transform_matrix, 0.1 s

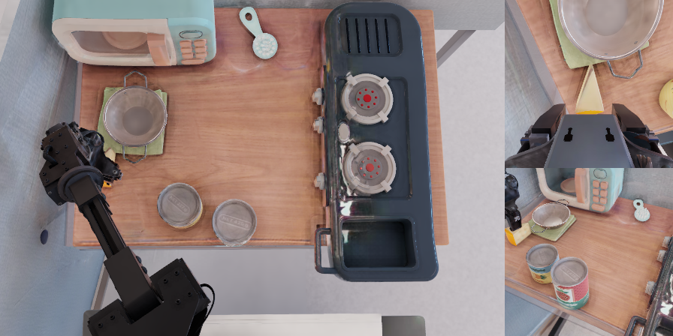R 297 202 68, 1 1 -100, -33 -94 -1, 48. Camera 149 -5 888, 18 -3 -98, 0 -100 3
matrix: 0.943 -0.333 0.006 0.297 -0.333 -0.943 0.008 0.202 0.003 -0.010 -1.000 0.068; gripper: 0.048

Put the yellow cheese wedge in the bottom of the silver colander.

matrix: 0.942 -0.335 0.004 0.297 -0.335 -0.942 0.008 0.200 0.001 -0.009 -1.000 0.068
